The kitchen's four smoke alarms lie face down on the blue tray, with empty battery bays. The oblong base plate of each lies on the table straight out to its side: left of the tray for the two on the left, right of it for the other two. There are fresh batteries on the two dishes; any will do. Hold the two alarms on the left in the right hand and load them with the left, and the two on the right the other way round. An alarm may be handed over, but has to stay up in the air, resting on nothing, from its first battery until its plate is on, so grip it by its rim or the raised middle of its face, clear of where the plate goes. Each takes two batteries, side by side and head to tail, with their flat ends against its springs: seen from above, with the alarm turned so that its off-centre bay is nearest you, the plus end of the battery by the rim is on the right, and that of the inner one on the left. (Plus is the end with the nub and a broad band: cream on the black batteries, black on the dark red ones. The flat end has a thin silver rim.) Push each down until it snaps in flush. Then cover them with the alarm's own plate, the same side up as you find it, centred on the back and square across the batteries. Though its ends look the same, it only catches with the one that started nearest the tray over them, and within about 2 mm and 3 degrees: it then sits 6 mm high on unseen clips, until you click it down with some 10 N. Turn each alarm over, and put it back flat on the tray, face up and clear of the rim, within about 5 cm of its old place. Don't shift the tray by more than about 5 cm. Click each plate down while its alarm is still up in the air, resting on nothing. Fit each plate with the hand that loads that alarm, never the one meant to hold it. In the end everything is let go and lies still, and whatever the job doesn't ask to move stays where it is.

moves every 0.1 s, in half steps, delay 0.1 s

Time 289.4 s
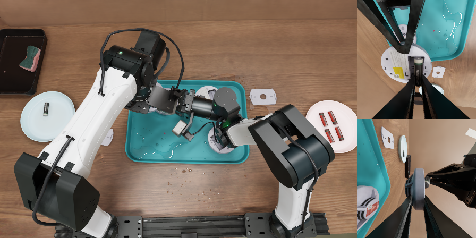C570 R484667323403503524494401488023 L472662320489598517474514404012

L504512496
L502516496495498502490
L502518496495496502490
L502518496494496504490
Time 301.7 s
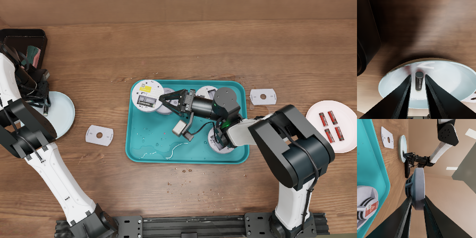C570 R484666323403503524494401488023 L382700332504599483600498508026

L504500497496504504500
L504500497496504503500
L505500498495504502500
L506500496495504502500
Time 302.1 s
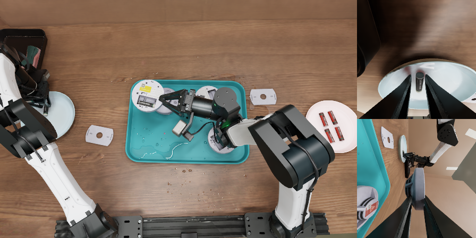C570 R484666323403503524494401488023 L381700332504599483600498508026

L504500500496504503473
L504500500497502501473
L503502499497502501488
L501502498500500500488
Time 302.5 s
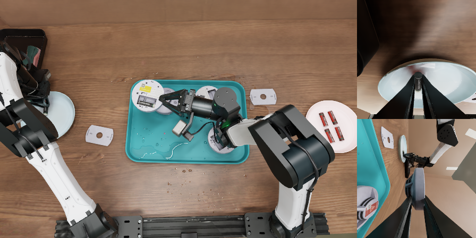C570 R484666323403503524494401488023 L382700332502598482600499507013

L501502498500500500488
hold
L504500496
L504500497
L503500495
L502500496
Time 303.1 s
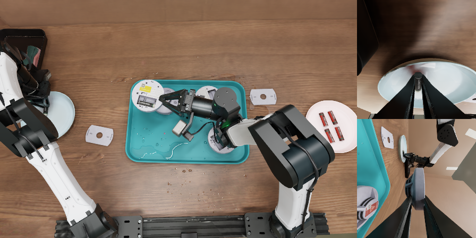C570 R484666323403503524494401488023 L382700332502598481600499507013

L502500496
hold
L501476498502500501490
L501452498505500503490
L531410513513518504490
L561370530522534504490
L602350550530558503490
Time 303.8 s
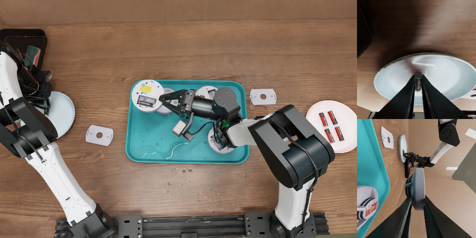C570 R484666323403503524494401488023 L383699330503598479600498506013

L630356557532576498490
L651380541528586494490
L657400526522590491490
L657406506521592490490
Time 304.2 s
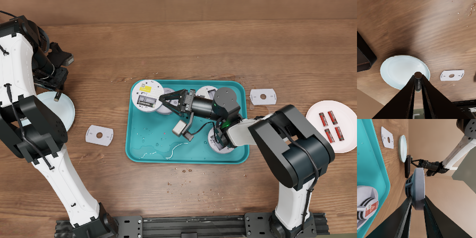C570 R484666323403503524494401488023 L407678337497600491594500466013

L659404498523594489490
L659404480524598487490
L660408469524600487490
L657416453526602488490
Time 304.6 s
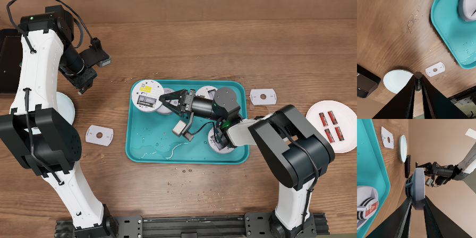C570 R484666323403503524494401488023 L433667335499600499567500426012

L657422444526604488490
L654438440526606488490
L652450445527606486490
L639474457522598486490
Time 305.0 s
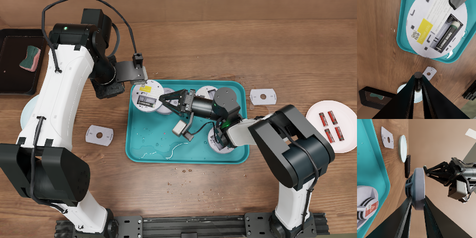C570 R484666323403503524494401488023 L456658326504600507526506404012

L631490469521588488490
L591500482516558490490
L554500486510532494490
L523490494507514495490
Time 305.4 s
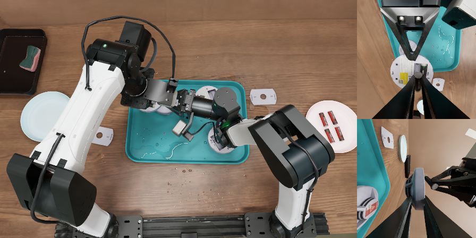C570 R484666323403503524494401488023 L478660320513598512479514403012

L510480498508506493490
L507476499508504493490
L507476499508504493490
L507474499508504493490
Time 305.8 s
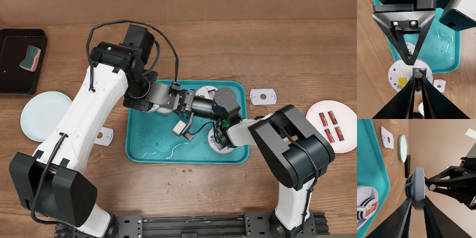C570 R484666323403503524494401488023 L478661320513598512477514404012

L507474499508504493490
L507478499505502494490
L506488501
L504496502
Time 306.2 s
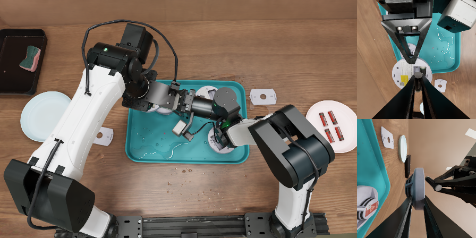C570 R484666323403503524494401488023 L479658319515598514476518405012

L503498504
L501498503
L500498504
L500498504
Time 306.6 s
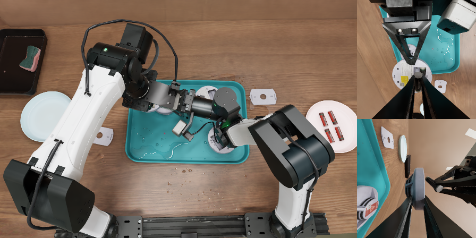C570 R484666323403503524494401488023 L479658319516598514476518405012

L500498504
L500498504
L500498504
L500498504
L501498503
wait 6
L498508504498500499490
L497514505496502498490
L499518506
L500524504494502499490
L498524504493500501490
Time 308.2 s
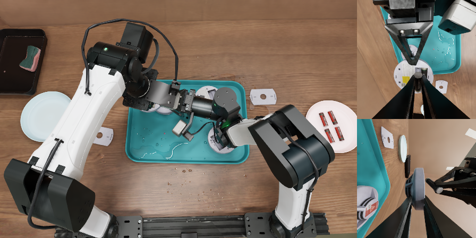C570 R484666323403503524494401488023 L480658320517597515475519405012

L496524503493500501490
L494520504493500501490
L489518504
L487516505
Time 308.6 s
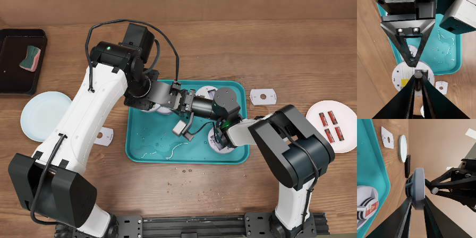C570 R484666323403503524494401488023 L480660320517598513475517405012

L487516505
L489516504
L492518503
L494520504494500499490
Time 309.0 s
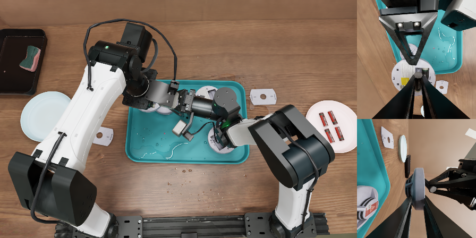C570 R484666323403503524494401488023 L479661321516598512475516405012

L495522502493500501490
L495520502493500501490
L495514502
L495510502
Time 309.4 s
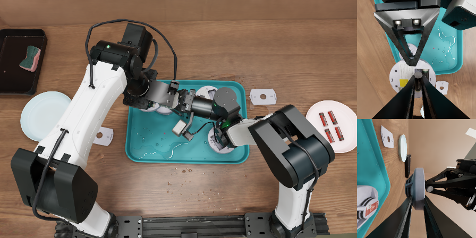C570 R484666324403503525494401488023 L479662321516598511475515404012

L496510500
L496508500
L496508500
L496506500
L496504500
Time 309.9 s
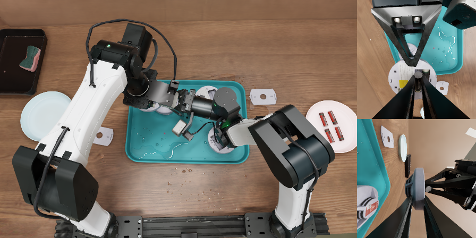C570 R484666324403503525494401488023 L478663322516598510475514404012

L496502500
L496502500
L496502500
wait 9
L498500499500500500514
L498500499500500500511
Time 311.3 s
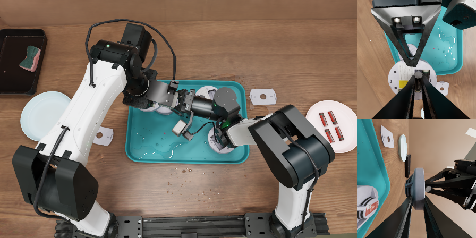C570 R484666324403503525494401488023 L478663322517598510475514404013

L499486497505500498508
L507470495509502495500
L513462487510504498500
L518452482512502499500
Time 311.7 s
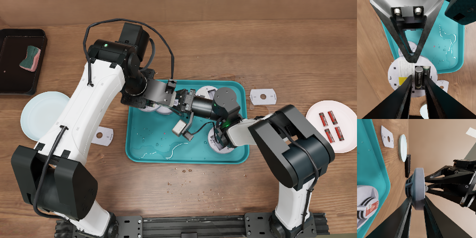C570 R484667324403503525494401488023 L477663322515598510476514404023

L520452486513502497500
L520460487511502496500
L521468490509502495500
L518470491507502495500
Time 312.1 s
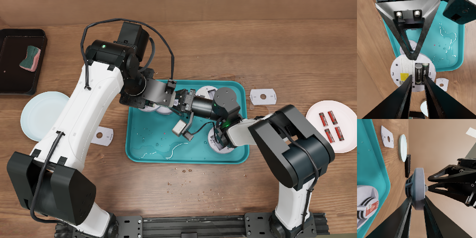C570 R484667324403503525494401488023 L476661322514598513476516404023

L521470490507502495500
L521470490507502495500
L517474493505502494500
L509484495
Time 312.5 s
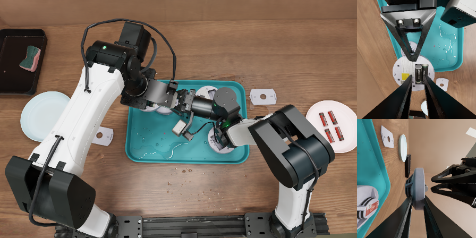C570 R484667324403503525494401488023 L477659321514598515475518405023

L507494499
L507498499
L504498500
L504498500
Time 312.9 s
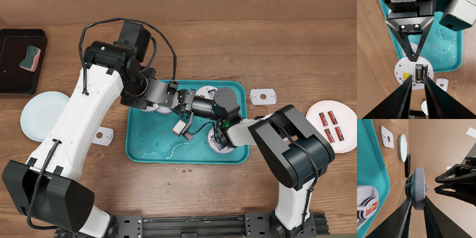C570 R484667324403503525494401488023 L478657321516597516475520405023

hold
hold
hold
hold
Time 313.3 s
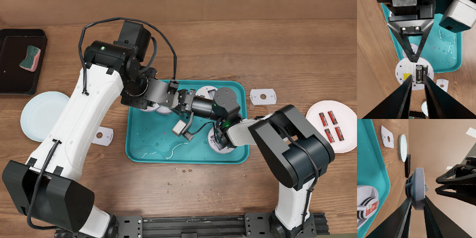C570 R484667324403503525494401488023 L479657321517597516475520405023

L504512500496500500485
L512524499491502500485
L509532500488502501494
L505542503487500503500
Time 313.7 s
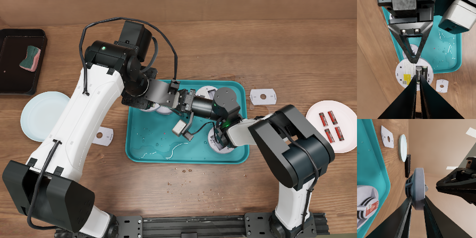C570 R484667324403503525494401488023 L480657320517597515475520405007

L501554503485500504500
L500558500482500505500
L498566495479500505500
L497572492477500506500
